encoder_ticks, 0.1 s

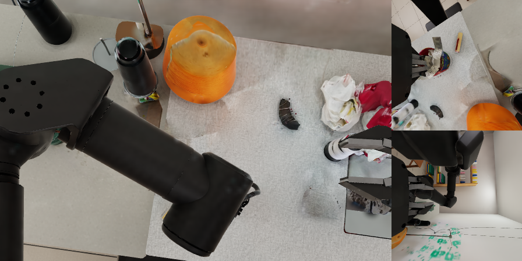R joints 2 -69 -15 -134 -81 21 56, 293 -125 500, -7 100 0, 100 7 0, 35. L joints -88 14 -111 -122 -114 -71 1, 268 -11 94, 7 -13 -99, 91 -39 11, 4. Camera 211 39 970, 20 3 -98, 13 -99 0
2065,1267,1873,521,1128,2285,2680,35,1042,2211,789,659,752,1243,2057,4

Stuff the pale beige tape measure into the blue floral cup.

2065,1267,1873,521,1128,2285,2680,36,1051,2209,786,661,750,1243,2050,0
